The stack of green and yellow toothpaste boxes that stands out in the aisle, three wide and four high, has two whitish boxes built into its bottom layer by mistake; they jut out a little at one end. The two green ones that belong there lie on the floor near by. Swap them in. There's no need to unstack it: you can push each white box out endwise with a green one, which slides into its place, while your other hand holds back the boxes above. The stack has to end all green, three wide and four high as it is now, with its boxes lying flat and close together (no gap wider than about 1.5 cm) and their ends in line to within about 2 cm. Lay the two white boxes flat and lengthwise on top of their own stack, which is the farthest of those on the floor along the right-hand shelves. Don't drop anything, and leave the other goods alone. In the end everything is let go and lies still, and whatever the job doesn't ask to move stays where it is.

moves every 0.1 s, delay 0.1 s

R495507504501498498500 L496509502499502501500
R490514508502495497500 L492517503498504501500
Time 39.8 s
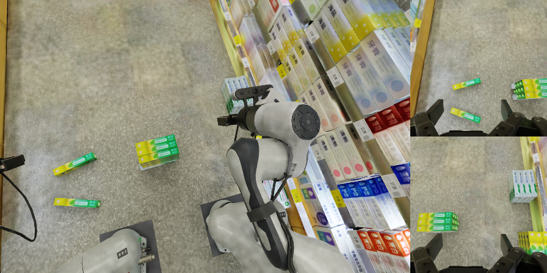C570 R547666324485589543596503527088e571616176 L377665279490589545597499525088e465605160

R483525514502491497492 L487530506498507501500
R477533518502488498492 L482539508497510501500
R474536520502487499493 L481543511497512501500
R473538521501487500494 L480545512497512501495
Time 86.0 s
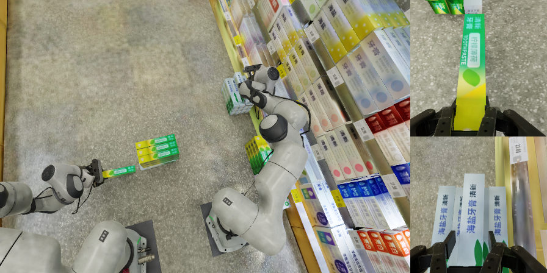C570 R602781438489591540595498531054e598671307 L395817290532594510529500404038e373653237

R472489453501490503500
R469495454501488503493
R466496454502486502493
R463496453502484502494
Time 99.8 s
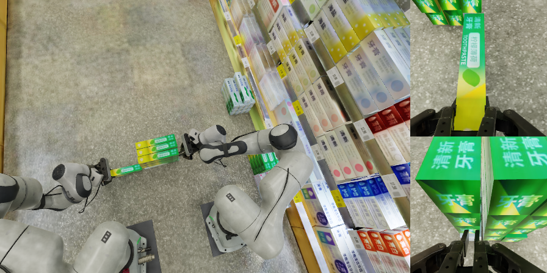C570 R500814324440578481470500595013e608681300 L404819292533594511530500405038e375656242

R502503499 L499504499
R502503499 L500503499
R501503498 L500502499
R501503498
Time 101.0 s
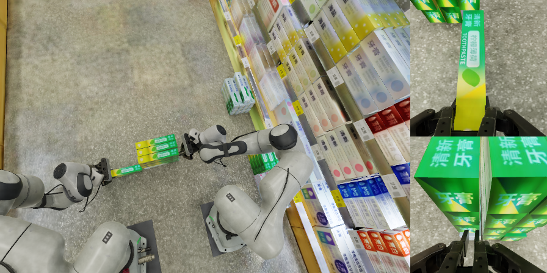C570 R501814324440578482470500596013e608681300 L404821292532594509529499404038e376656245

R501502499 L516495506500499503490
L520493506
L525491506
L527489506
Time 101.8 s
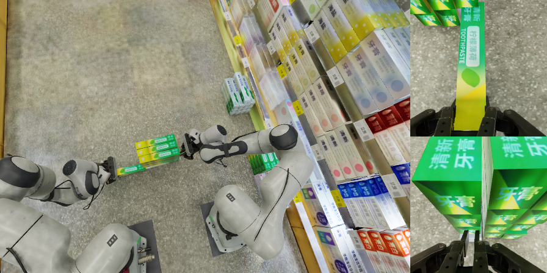C570 R502815325440578482471500596013e608681300 L408823294528596507527499404038e382656254

R497500498 L525489503502497496490
R497500498 L528490504502497495490
R497500498 L530491505503497493490
R497500498 L531492506503497493490
R497500498 L530492506503497493490
R497500498 L529491506503497493490
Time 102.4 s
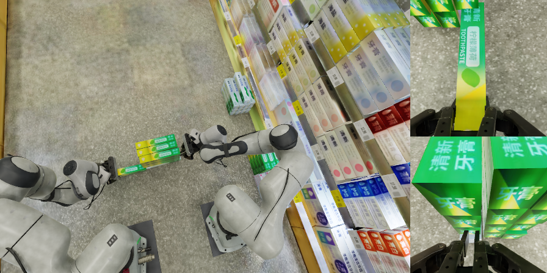C570 R502815325440578482471500596013e608681300 L409823294529596507527499404038e382657254

R497500498 L528491506503497494490
R497500498 L528491506503498494490
R497500499 L528491506503498494490
R498500499 L528491506503498494490
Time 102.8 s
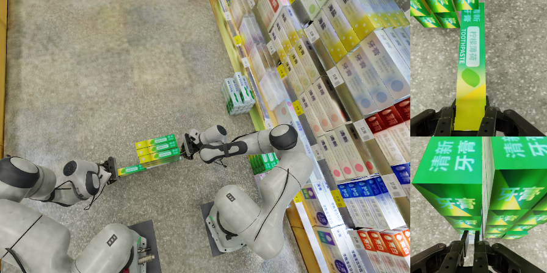C570 R501815324440578482471500596013e608681300 L409823294529595507528499404038e382657254

L528491506503498494490
L527491506503498494490
L527491506503498494490
L533494509503498494490
L538498511503497493490
L544503514503497492490
L548507517503497492490
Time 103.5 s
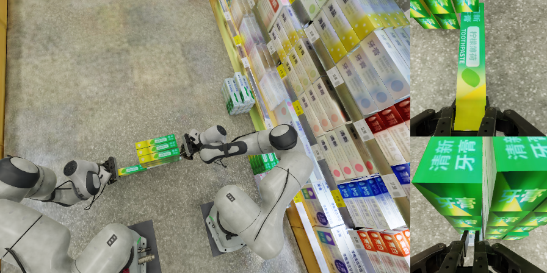C570 R501815324440578481470500596013e608681300 L411823294530595507528499404038e382658254

L552507520504497492490
L553506523504497493490
L544503521504497495490
L541500521503496496490
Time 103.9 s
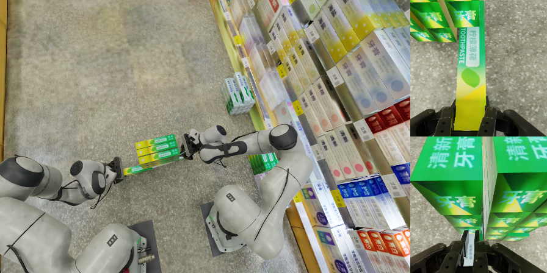C570 R501815324440578481470500595013e608681300 L419826295534594508527498404038e383662256

L537497520503496496490
L535495519503496496490
L533494518503496496490
L531494518503496496490
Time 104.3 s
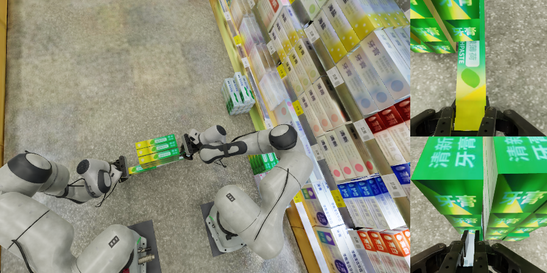C570 R501815324440578481470500595013e608681300 L425827297534594508527498404038e385664259

L530494517503496496490
L530494517503496496490
L530494518504495496490
L531494518504495496490
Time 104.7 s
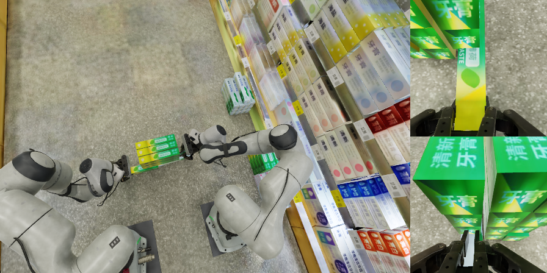C570 R501815324440578481470500595013e608681300 L427828298535593507527498404038e387664261

L529494517504495496490
L527493516503496496490
L524493515503496496490
L522492514503496496490
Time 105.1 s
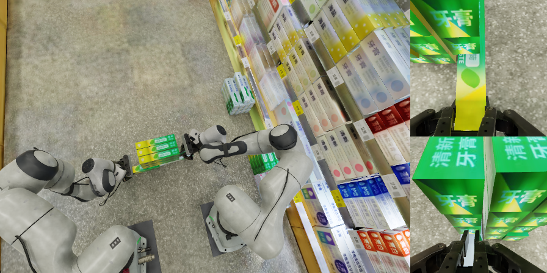C570 R501815324440578481470500595013e608681300 L429828299535593508527498404038e388665262

L522492514503496496490
L521493513503496496490
L521493513503496496490
L520493513503496496490
L520493513503496496490
L520493513503496496490
L520493513503496496490
L521493515503495496490
L521493517503494496490
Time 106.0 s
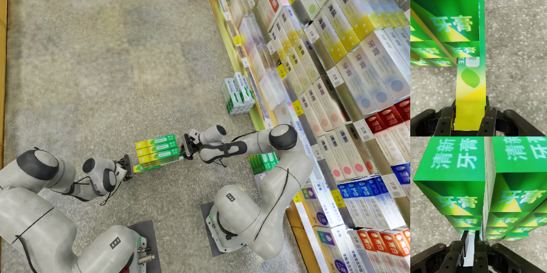C570 R501815324440578481470500595013e608681300 L431828299535593508527498404038e388665263

L520493518503494496490
L518494520503494496490
L516494518503494496490
L513494516503495497490
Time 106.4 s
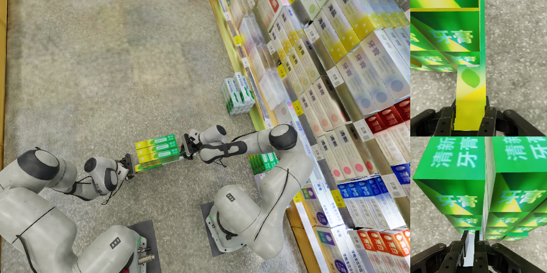C570 R501815324440578481470500595013e608681300 L433828301537593509529498404038e388666263

L512494514503495497490
L511493514503495497490
L510493514503495497490
L510493513503495497490
L509493513503495497490
L509493513503495497490
L505495507503497497490
L501497501503498496490
L501497501503498496518
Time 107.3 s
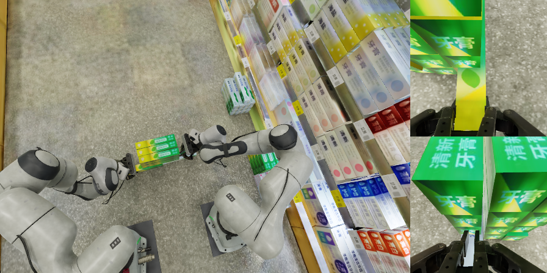C570 R501815324440578481470500595013e608681300 L434828301537592510530498404038e388666263

L501497501503499497518
L501497501503499497518
L501497501503499498512
L500497502503500498500
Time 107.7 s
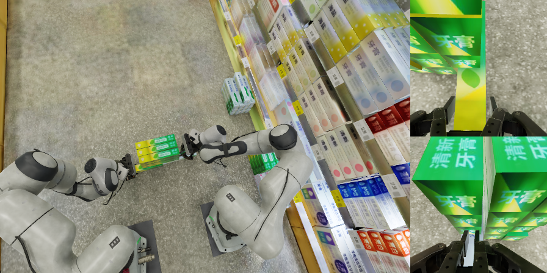C570 R501815324440578481470500595013e608681300 L434828301538592510531498405056e387667261

L500496502503500498500
L499496503503500498500
L499496503503500498500
L499496502503500498500
L499497502503500498500
L499497502503500498500
L489497499504500495500
L480496496505500492500
L466496492506500488500
L455497490507499485500
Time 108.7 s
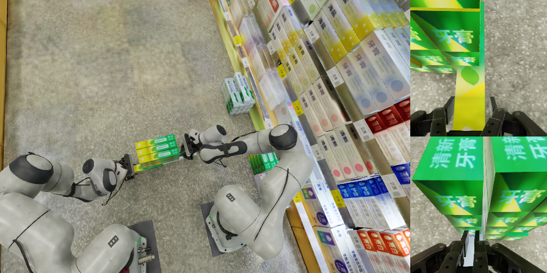C570 R501815324440578481470500595013e608681300 L433828300541591510530497405056e383668256

L450497490509498484500
L453498493510497485500
L460499496509497487500
L477500502507499491460
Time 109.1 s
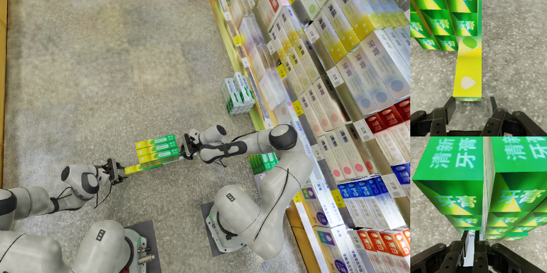C570 R501815324440578481470500595013e608681300 L418827294554583514531496405056e369674231

L490501507505500496460
L499501509504501499460
L501500508502502500474
L499500506502502501490
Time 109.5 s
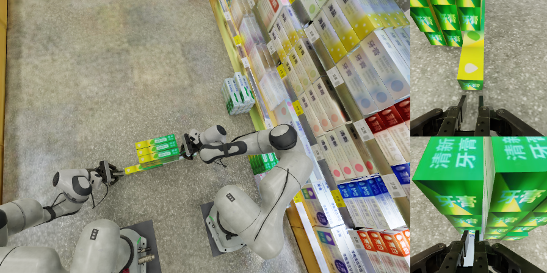C570 R501815324440578481470500596013e608681300 L415827294559579519532498405018e367678220

L496500503
L494500502
L494500501
L494500501
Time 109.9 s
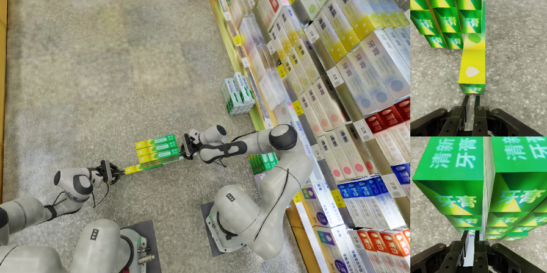C570 R501815324440578481470500596013e608681300 L416827295559578518532498405012e367679221

L494500501
L495500501
L495500501
L497499500
L505499502
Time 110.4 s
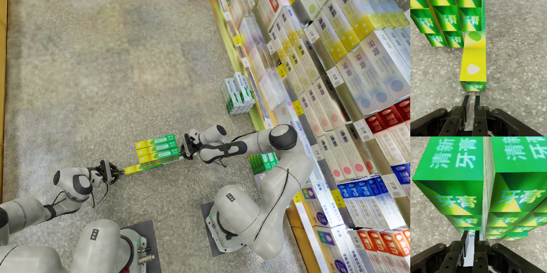C570 R501815324440578481470500596013e608681300 L414827295558579518531500405012e367679221

L511498504501499499500
L518498506
L523497508501498498500
L528496510
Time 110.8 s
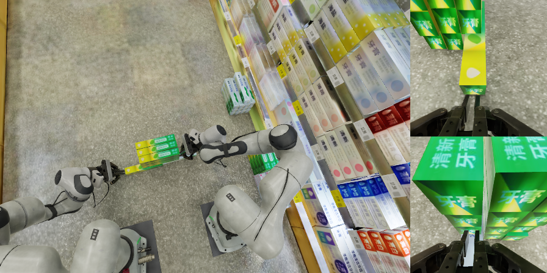C570 R501815324440578481470500596013e608681300 L417827296559578518530500405012e367680221

L532495511501497499500
L540495512
L549494513e507501527
L546494510e507501524
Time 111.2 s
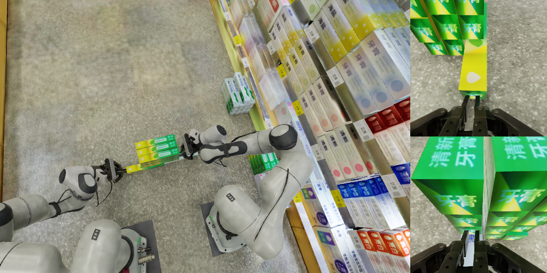C570 R501815324440578481471500596013e608681300 L421828299559578520530501405012e368681224

L544494508499498497500
L538494506498497497500
L534494505499497497500
L531494504499496498500
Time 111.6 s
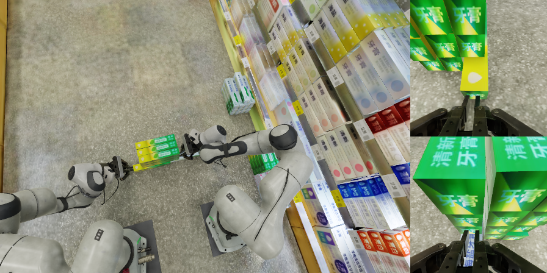C570 R501815324440578481470500596013e608681300 L430827302559578519529501404012e370681230

L529494503499496498500
L528494502499496497500
L527494501499497497500
L527494501499497497500e505499512
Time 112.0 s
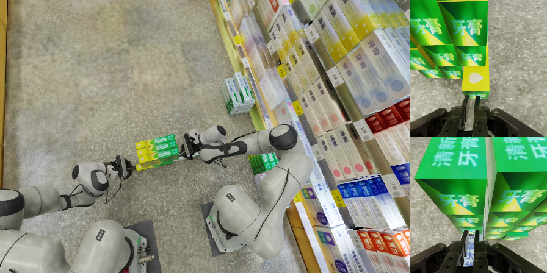C570 R501815324440578481470500596013e608681300 L434827304559578519529502404012e371682233

L527494502499497497500e505499513
L528494502499497498500
L525494501
L521494500
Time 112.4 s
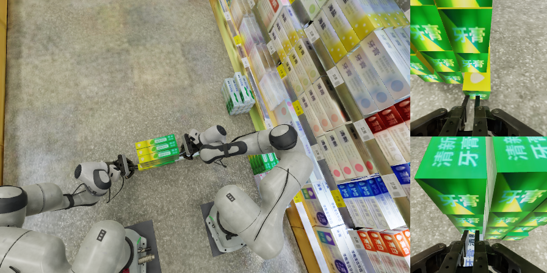C570 R501815324440578481470500596013e608681300 L436827305559578520531500405012e372682235

L517494498
L515494497
L514494497
L514494497
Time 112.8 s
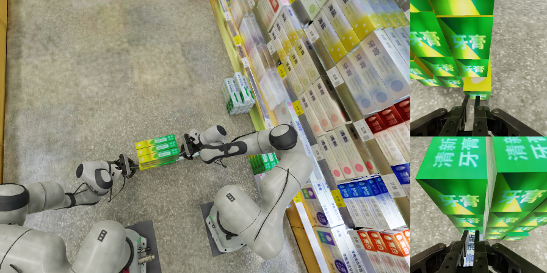C570 R501815324440578481470500596013e608681300 L438827305559578520531500405012e372682237

L513494497
L511495497
L508496498
L506496499
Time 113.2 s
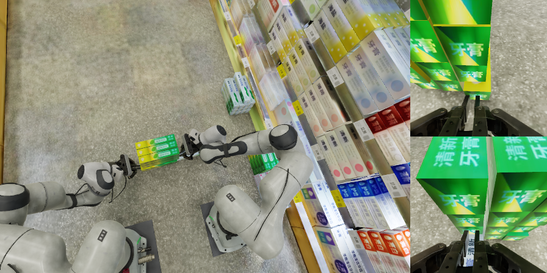C570 R501815324440578481470500596013e608681300 L440827305560578520533500405012e372682237

L505496499
L505497499
L504497499
L508497502
L511497504
L515498507
L517498509
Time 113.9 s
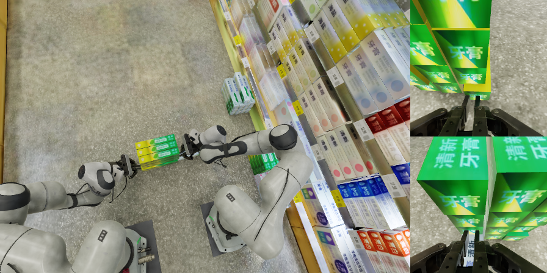C570 R501815324440578481470500596013e608681300 L441827305560578520532500405012e373682238

L516498508
L513498506
R508499502500500498508 L505493503500499499510
R516498505501500496508 L496487501499499499510
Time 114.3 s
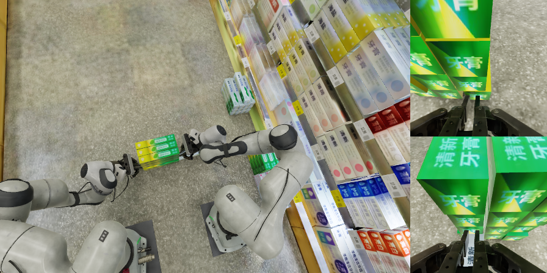C570 R501815324440578481470500596013e608681300 L443827306559578520531501405012e374682240

R526497508502500493520e496474507 L483478497499498500528
R536497510502500490513e495466508 L473468492498499501519
R536496508502500490512 L469467491498499501517
R539494508502501489514 L461462486497499503523
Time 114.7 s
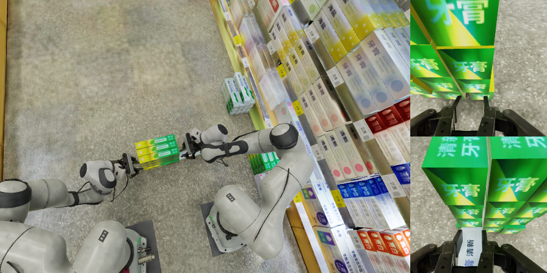C570 R505815326443580482470500595033e608679300 L442824307559578521532502405038e373680239

R541493508503501489514 L457460483497500503519
R537494507503501489513 L461464483497500503518
R535494507502500490513 L463465483496500503523
R531494507502500491513e497474502 L467468484497500502519
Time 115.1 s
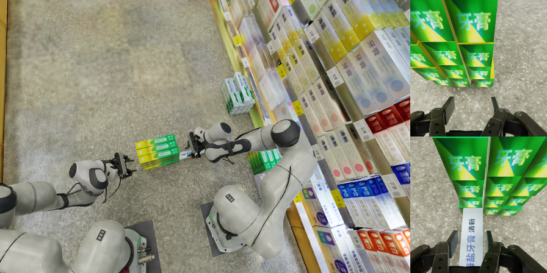C570 R514814328449585485470499595047e607671301 L433816305557579521532502405060e370671235

R528495507502501492512 L471471485497500502517
R526496505501501492500 L473475487497500502500
R524497503500501493500 L476478488497500502500
R522497503500501494508e501486498 L478481490497500502510
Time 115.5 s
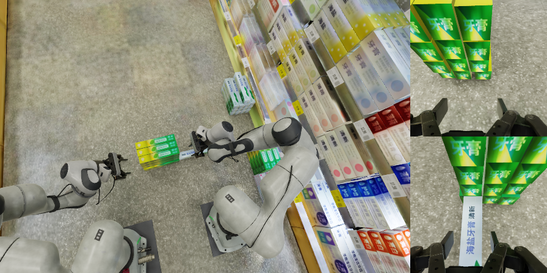C570 R519813330454588486470499595060e607667302 L427811302556580520532501405078e369664231

R521497503500501494508e502487497 L480482491498500502510
R521497503500501494508 L481483491498499501509
R523497503500501494500 L481483491
R524497503500501494500 L480483491
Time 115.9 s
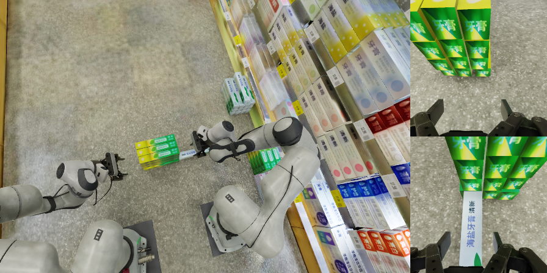C570 R522813331456589487470499595068e607665301 L425808302556581520532501405087e369660230

R523497502500501494500 L481484491498500501500
R519497501500500495500e506492494 L483486492e501479493
R516497500499500495500e506493495 L485488492
R513497500499501496500 L486489493
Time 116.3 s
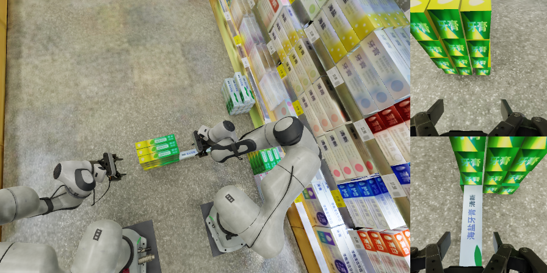C570 R524813331458590488470499595068e607664301 L423807301556581520533501406087e369659228

R511497502499502497500 L487490493
R510497502 L487491493
R510497502 L487491494
R510497502 L487492494
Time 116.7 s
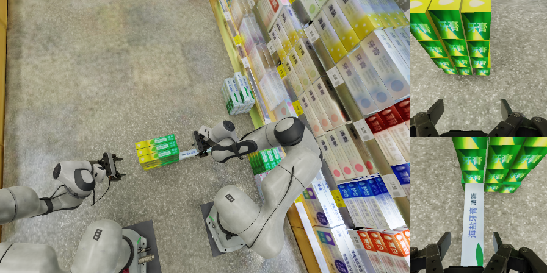C570 R525813331459591488470499595068e608664301 L423806301556581520533500406087e369658228

R510497502 L488492494
R510497502 L490493495
R510497502 L492494495
R509497502 L492494496
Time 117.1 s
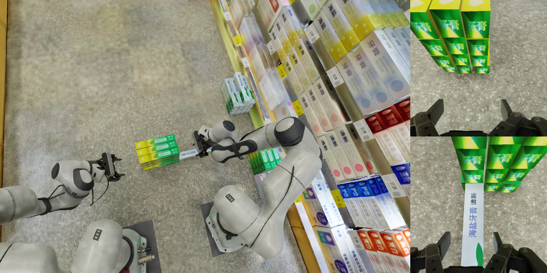C570 R525813331460591488470499595068e608664301 L422806300555581519532500405087e369657228

R507497501 L492494496
R504498500 L492494496
R501499499 L492494496
R499499498 L492494496
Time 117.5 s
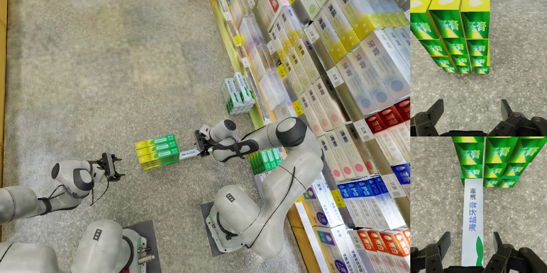C570 R528812332461591488471500596068e608663300 L422805300555581519532500405087e369657228

R498500498 L492495496
R498500498 L494496497
R499500498 L497497499
hold
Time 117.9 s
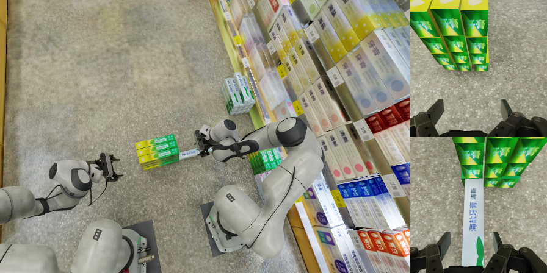C570 R528812332461591488471500596068e608663300 L420804299555582518532500405087e369655227

hold
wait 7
R498510500
R497519499
R494533498
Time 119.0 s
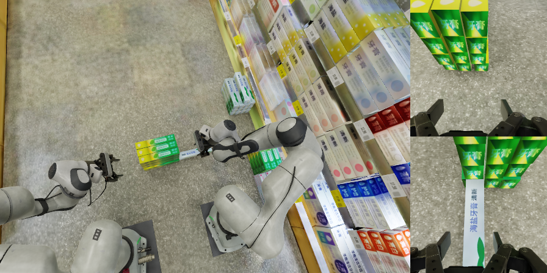C570 R528812331461591488471501596068e608663300 L419804299555582518532500405087e369654227

R491545500500502500500e494545505
R488547503e496551503
R487546505501503503500
R489536505501502503488
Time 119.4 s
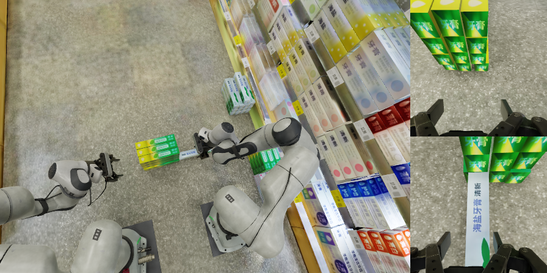C570 R528819330463592487471502596068e607668301 L419804299555582518532500405087e369654227

R492526505501501503488
R494517505501501502489
R495512505
R496509505
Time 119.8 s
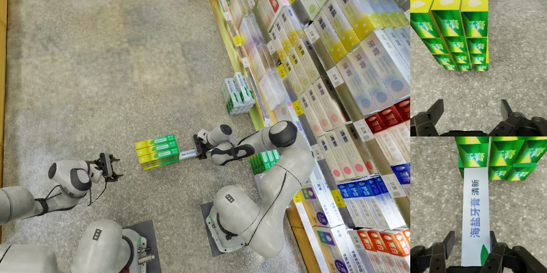C570 R527825330462592488472502596056e607675301 L419804299555582518532500405087e369654227

R495509504
R495509504
R495509503
R495509503
R495509503
R495509503501500502460
R495509503501500502460
R495509503501500502460
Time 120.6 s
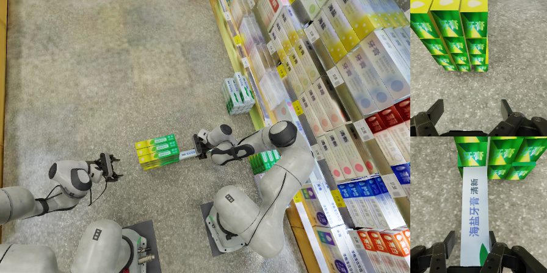C570 R527825330462592488472501596047e607675301 L420804299555582518532500405087e369655227

R494509502501500502461
R494509502501500502462
R494509502501500502462
R494509502
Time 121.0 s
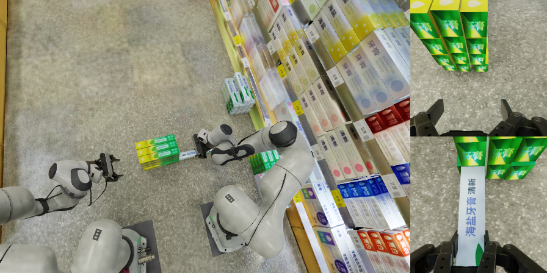C570 R527825330462592488472501596038e608675301 L420804299555582518532500405087e369655227

R494509502
R494509502
R494509502
R503507505
R512505507
R523495518501504502490
R533484528500508501490
R534467539500514502490e532485472
R531452545500518502490e530475472
